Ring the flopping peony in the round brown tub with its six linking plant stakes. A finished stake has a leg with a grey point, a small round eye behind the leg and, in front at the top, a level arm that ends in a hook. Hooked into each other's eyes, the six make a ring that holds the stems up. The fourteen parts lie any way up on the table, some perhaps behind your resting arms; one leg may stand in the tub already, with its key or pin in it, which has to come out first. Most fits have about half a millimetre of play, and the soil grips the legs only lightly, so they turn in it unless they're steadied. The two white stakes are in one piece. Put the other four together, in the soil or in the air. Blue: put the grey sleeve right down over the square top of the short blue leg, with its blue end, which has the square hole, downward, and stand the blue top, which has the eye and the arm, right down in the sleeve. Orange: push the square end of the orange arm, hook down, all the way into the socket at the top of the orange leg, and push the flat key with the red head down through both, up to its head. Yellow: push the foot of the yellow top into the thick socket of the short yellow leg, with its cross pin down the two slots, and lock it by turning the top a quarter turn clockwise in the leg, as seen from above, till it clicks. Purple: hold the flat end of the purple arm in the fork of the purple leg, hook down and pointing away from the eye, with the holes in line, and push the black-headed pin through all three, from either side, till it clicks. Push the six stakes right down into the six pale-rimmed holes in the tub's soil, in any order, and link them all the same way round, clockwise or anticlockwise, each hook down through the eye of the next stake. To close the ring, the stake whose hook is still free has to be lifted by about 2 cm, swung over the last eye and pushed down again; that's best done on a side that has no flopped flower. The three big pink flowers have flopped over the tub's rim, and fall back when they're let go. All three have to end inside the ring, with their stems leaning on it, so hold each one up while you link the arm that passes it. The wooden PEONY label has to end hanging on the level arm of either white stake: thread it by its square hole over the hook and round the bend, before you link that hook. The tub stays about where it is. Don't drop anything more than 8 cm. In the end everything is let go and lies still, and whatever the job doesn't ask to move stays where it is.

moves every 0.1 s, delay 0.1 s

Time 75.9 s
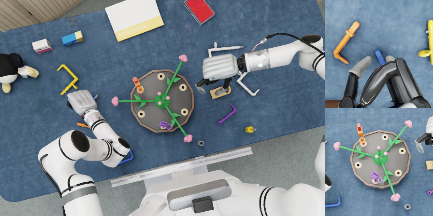C585 R541703282490561421400495508033e602624268 L422744273498600499451500587029e445646238

L504505505
L505505504
L505505504
L505505505
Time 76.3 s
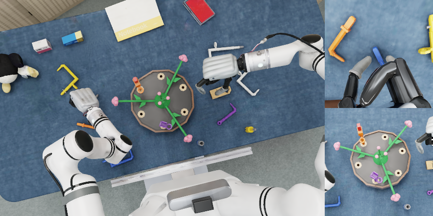C585 R541703282490561421400495508033e602624268 L423746275498600499451500587029e446647238

L503503503
L502502500
hold
hold
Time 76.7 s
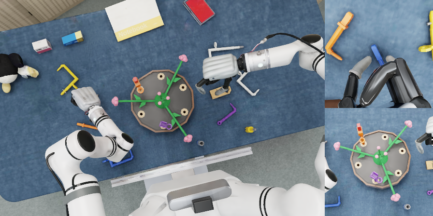C585 R541703282490561421400495508033e602624268 L424747276498600499451500587029e447648238

hold
L500503500
L500506500
L501507499
L501507499
L500507500
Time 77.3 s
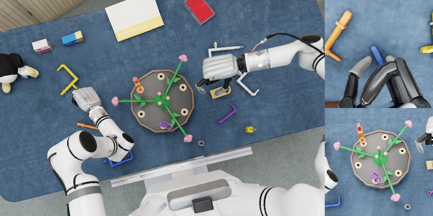C585 R541703282490561421400495508033e602624268 L424749276499600499451500587029e448650237

L500506500
L501505499
L501505499
L500505499
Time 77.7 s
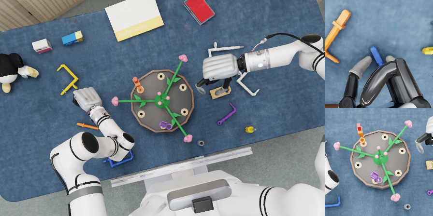C585 R541703282490561421400495508033e602624268 L424751276499600499451500587029e449651237

L500504500
L500502500
hold
hold
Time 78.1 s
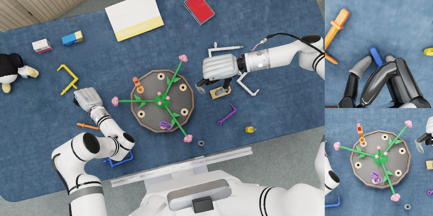C585 R541703282490561421400495508033e602624268 L424752276499600499451500587029e449653236

hold
L500503499500500500475
L500505499500500500475
L500503499
L501502498
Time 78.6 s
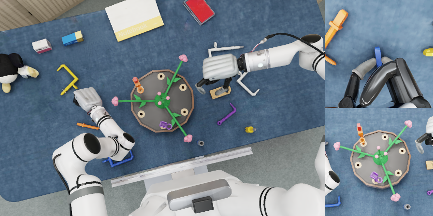C585 R541703282490561421400495508033e602624268 L424752277498600500451499587010e449653236

L502501498
L502502498
L501502498
L501502499
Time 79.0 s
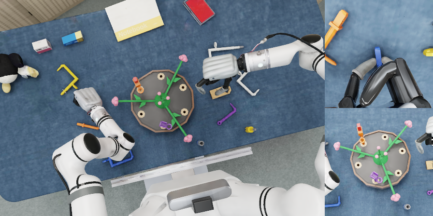C585 R541703282490561421400495508033e602624268 L424752277498600500451499587010e449653236

L502502499
L502501499
L501501499
L501502499
L501501499500500499514
L501501499500500500512
L501501499500500500507
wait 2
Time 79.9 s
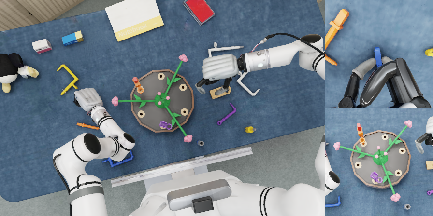C585 R541703282490561421400495508033e602624268 L425753276499600499451500587011e449654236

hold
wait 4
L500500500500500500487
L500500500500500500487
L499499500500500500495
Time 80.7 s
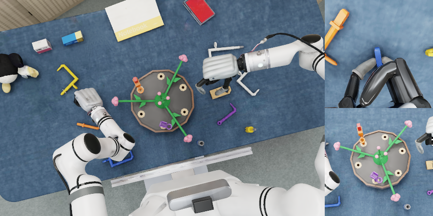C585 R541703282490561421400495508033e602624268 L425753276499600499451500587010e449653236

hold
hold
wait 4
L500488501
L500476501501500499496
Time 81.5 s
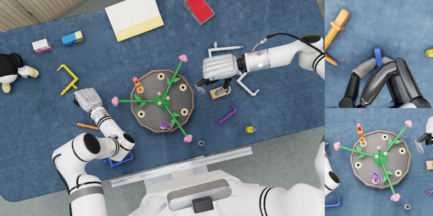C585 R541703282490561421400495508033e602624268 L425753276499600499451501587010e448652236

L499472504505500494496
L498476503507500489496
L497481502508500488496
L496484501508500487496
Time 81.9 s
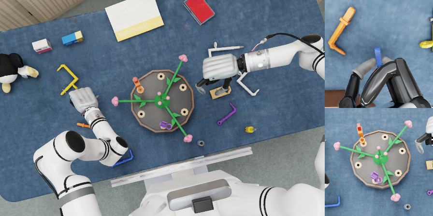C585 R541703282490561421400495508033e602624268 L425743276511599506450501587010e441643237

L498486501508501487496
L497487501508501487496
L498488500508501487496
L497487500508500487496
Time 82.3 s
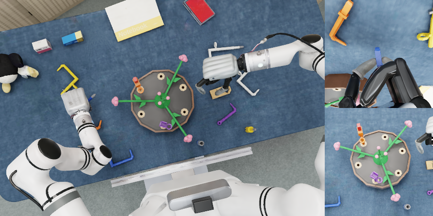C585 R541703282490561421400495508033e602624268 L425738276531593518451500587010e431637232

L498492500504500493496
L498497500
hold
hold
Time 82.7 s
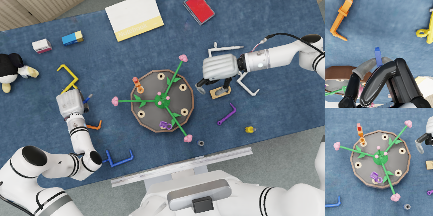C585 R541703282490561421400495508033e602624268 L424736276539589522450500587010e425634228

hold
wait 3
R497499500504500502487 L511490503501501496496
R494498500509499504487 L522479505501502493496
R493497501511499504500 L526474506501503492496
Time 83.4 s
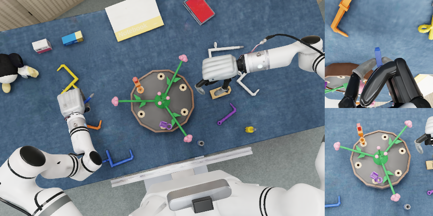C585 R540703281490564424401492507030e602623268 L428733277543588522451502587010e425632228

R496498501507500502500 L516483504501502494496
R495498501506500502500 L516484504501501494496
R494498502509500503500 L522480504501502493496
R493497501510500504500 L526475506501503492496
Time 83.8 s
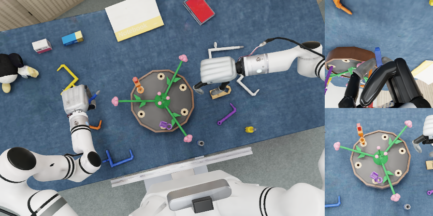C585 R537702282488573433401487504026e605621267 L436725278552583522454505589010e424624228

R496498501507500502500 L516484504501501494496
R495498501507500502500 L517485504501501494496
R494498502510500504500 L524482504500502492496
R493497500510500504500 L529478507501503491496
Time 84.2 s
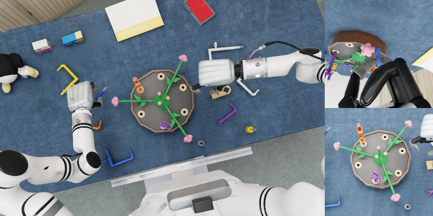C585 R535701282485581443402482501026e607619265 L445717280560577521458508590010e424617227

R496498500506500502500 L518486504501502494496
R495498501506500502500 L519488503501502493496
R494499502510499503500 L526485504500502491496
R493497500510499504500 L532482506501503490496
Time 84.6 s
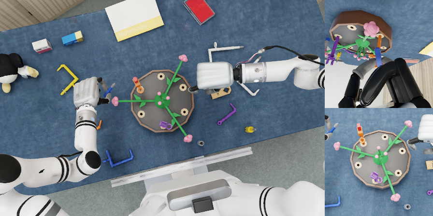C585 R532701282482587454403478497026e610619264 L454710282569570520462511592010e425611226

R496498500506500503500 L520488505501502493496
R496498501506500503500 L520490504500502493496
R494499502510500503500 L527486505501502491496
R492498499510499504500 L532483506501503490496
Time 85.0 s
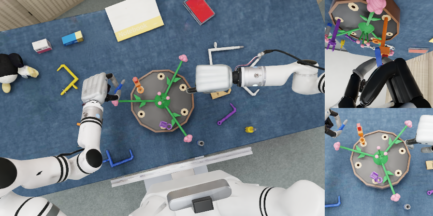C585 R530700282478591465404474492026e612620262 L465705285577561519466514593010e425608225

R495499499506500503500 L521490503500502494496
R495499500506500502500 L520490504501502494496
R494499500509500503500 L527487505501502491496
R492498499511499504500 L533484506501503489496
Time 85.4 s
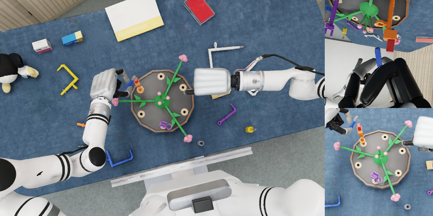C585 R528699282474594477405471488026e614622261 L475699287584551517471516594010e426607226

R495499499506500502500 L520490504500502493496
R495499500506500502500 L520491504500502494496
R495499501510500502500 L527488506501502491496
R494499499510500503500 L534486507501503489496e499509503
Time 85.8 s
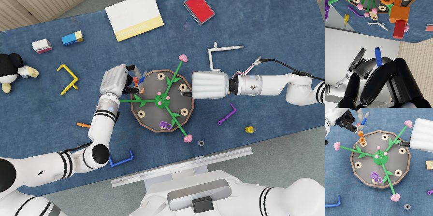C585 R525698283471595489406469483026e616624260 L485694289590541514476519595010e427607226

R496499499506500502500 L522492504501502493496
R496499500506500502500 L522496504501502492496
R494499501510500502500 L529496506501503490496
R494499499511501502500 L535495506501504489496
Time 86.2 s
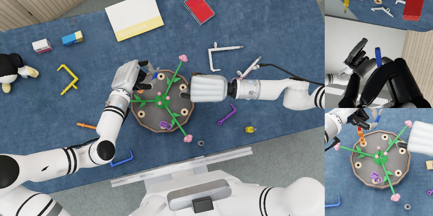C585 R523698283467595502407469479026e618627258 L496690291595529512482519597010e427611228

R496499499506501502500 L523497503500502493496
R496500499506501502500 L523499503500502492496
R496499501509501502500 L528498506500502490496
R496500499508501501500 L530499505500503491496
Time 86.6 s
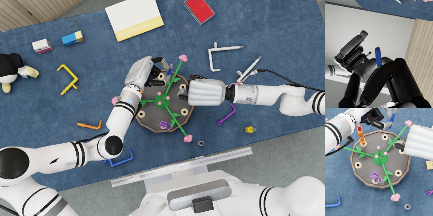C585 R521697283465592515408469476026e620631257 L507688294598516508488520597010e428617230

R497499500507501501500 L524499504501503493496
R498500499503500501500 L514500502501502496496
R496499500508501501500 L504501500
R494498502516503502500
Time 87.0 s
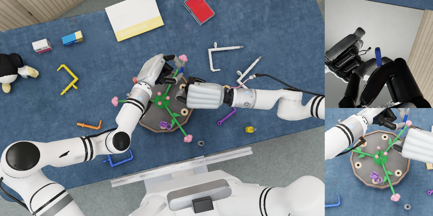C585 R520697283464590525408470473026e621634255 L515688295600509505493519598010e430623232

R494499500517504502500
R495500500516504501500
R495499500516505501500
R495499501516506501500
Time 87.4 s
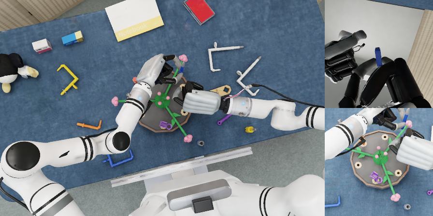C585 R518696284464579549407476471026e624643250 L515688295600508505493519598010e430623232

R496499500516506501500
R497499501516506501500
R497500501515507501500
R497500502515508500500
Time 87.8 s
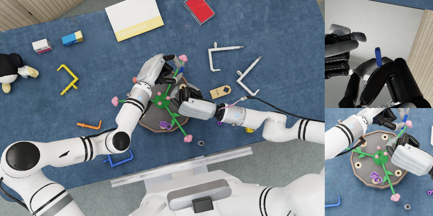C585 R517695285468563571405482474026e624654242 L515688295600508505493520598010e430623232

R498500502516508500500
R498500502516507501500
R498500502516507501500
R498499502516508501500
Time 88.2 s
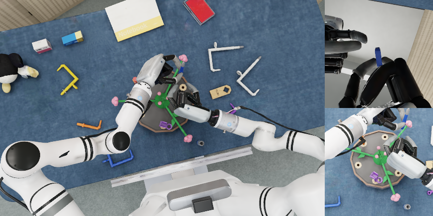C585 R516695286477543587403488481026e621665233 L515688295600508505493520598010e430624232

R498499502516508501500
R497499502516507500500
R497499503516507500500
R498499503517507501500
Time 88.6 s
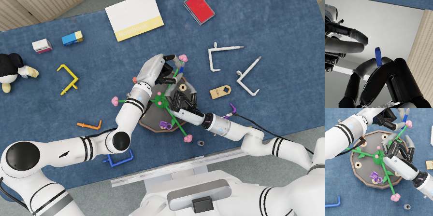C585 R515694287487520597401492489026e615674227 L515688295600508505493520598010e430624232

R499499501509504501500
hold
hold
hold
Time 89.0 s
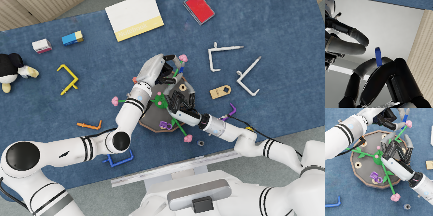C585 R514694287492509599401492492026e610678225 L515688295600508505493520598010e430624232

hold
R501500504501501500500
R501499506503501500500
R500498504
R499497504
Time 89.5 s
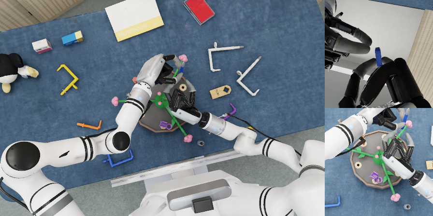C585 R515694288493507599401492493026e609678225 L515688295600508505493520598010e430624232

R499497505502500501500
R500499504
R500499504e499497510
R499497506e499496512
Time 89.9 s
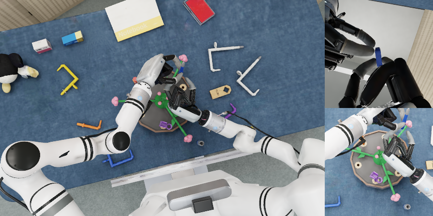C585 R515693290493505600401492494026e608679227 L515688295600508505493520598010e430624232

R500499504
R500499504
R499498506
R500499505
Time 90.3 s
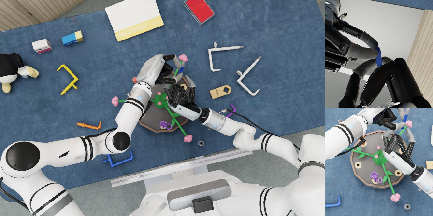C585 R515692292493505600401491493026e608678230 L515688295600508505493520598010e430624232

R500500503
R500499504
R499499504e499496510
R499500503e499496510
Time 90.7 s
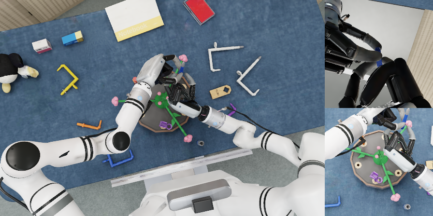C585 R515692294493505600401491494026e608677231 L515688295600508505493520598010e430624232

hold
hold
hold
hold
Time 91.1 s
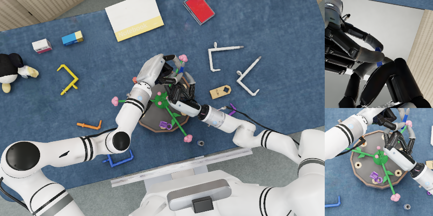C585 R514692294493505600401491494026e607676233 L515688295600508505493520598010e430624232

R500500500500500500477
R500500500500500500477
hold
hold
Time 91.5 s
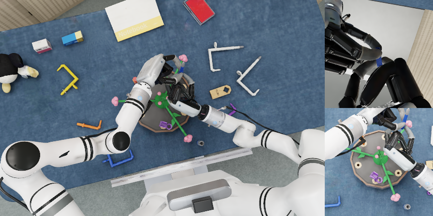C585 R514692294493505600401491493009e607676233 L515688295600508505493520598010e430624232

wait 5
L500500500500500500523
L500500500500500500523
L500500500500500500512
L500500500500500500505
hold
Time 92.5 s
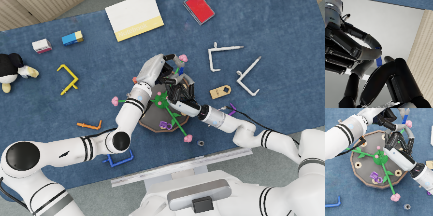C585 R514692294493505600401491493009e607676233 L515688295600508505493520598021e429623232

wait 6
L486495500
L472491500
L464489501
L480493499
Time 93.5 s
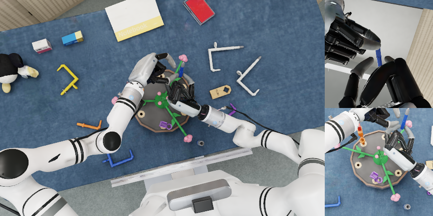C585 R514692294493505600401491493009e607676233 L508686295600508506493520598021e425621228

R500500499495499502496 L480500494502500502500
R501501497491499504496 L474503488502500503500
R501503496489499505496 L465505489502499503500
R500503498493499503496e503497503 L479503493
